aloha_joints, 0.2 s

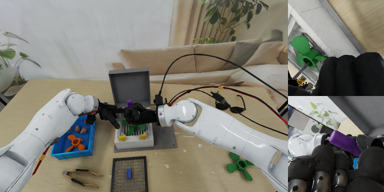R joints -41 -58 16 -78 -156 14 -37, 506 66 187, 81 46 -36, 48 -88 -5, 18, tips -9 -118 221, -9 -153 193, -1 -115 125, 6 -114 112, 16 -123 108. L joints 50 -66 -51 -53 28 -28 -47, 495 140 78, -57 -54 -62, 82 -29 -50, 78, tips -42 96 208, -20 194 203, 0 121 121, 2 119 99, 18 123 95. Camera 87 -23 721, 68 5 -74, 1 -100 -5
[0.868, -1.147, -0.886, -0.924, 0.495, -0.497, -0.818, 0.79, -0.042, 0.096, 0.208, -0.020, 0.194, 0.203, 0.000, 0.121, 0.121, 0.002, 0.119, 0.099, 0.018, 0.123, 0.095, -0.717, -1.004, 0.284, -1.363, -2.721, 0.240, -0.646, 0.19, -0.009, -0.118, 0.221, -0.009, -0.153, 0.193, -0.001, -0.115, 0.125, 0.006, -0.114, 0.112, 0.016, -0.123, 0.108]

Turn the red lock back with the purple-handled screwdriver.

[0.868, -1.151, -0.885, -0.913, 0.499, -0.501, -0.809, 0.82, -0.041, 0.096, 0.208, -0.020, 0.194, 0.203, 0.000, 0.121, 0.121, 0.002, 0.119, 0.099, 0.018, 0.123, 0.095, -0.722, -1.007, 0.282, -1.360, -2.722, 0.244, -0.643, 0.00, -0.010, -0.119, 0.221, -0.009, -0.154, 0.193, -0.001, -0.115, 0.125, 0.006, -0.114, 0.112, 0.015, -0.123, 0.108]
